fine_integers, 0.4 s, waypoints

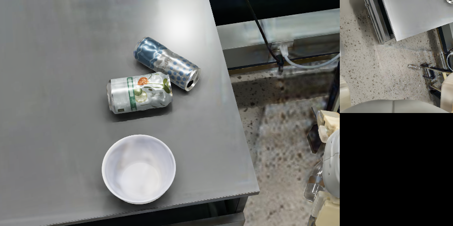R 447 -229 194, 27 16 -95, 93 -28 22, 169. Camera 171 22 938, 48 -6 -87, -13 -99 0
44681,-22885,19368,24375,18551,4845,16940

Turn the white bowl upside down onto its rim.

48116,-18463,17634,26172,18312,5627,11526
